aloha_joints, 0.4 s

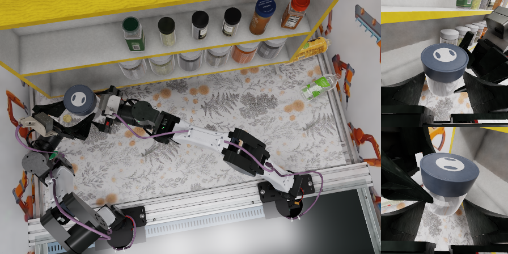R joints 58 133 106 30 -9 -7, 352 285 223, 40 92 5, 91 -40 13, 84. L joints 32 82 36 77 74 -32, 350 321 252, 71 -70 12, -71 -71 7, 86. Camera 36 42 1130, 22 -4 -98, -18 -98 0
[0.559, 1.434, 0.620, 1.344, 1.285, -0.560, 0.91, 1.015, 2.318, 1.843, 0.528, -0.162, -0.118, 0.89]

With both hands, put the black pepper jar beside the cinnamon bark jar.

[0.502, 1.542, 0.719, 1.279, 1.244, -0.479, 0.77, 0.965, 2.407, 1.974, 0.491, -0.218, -0.121, 0.76]
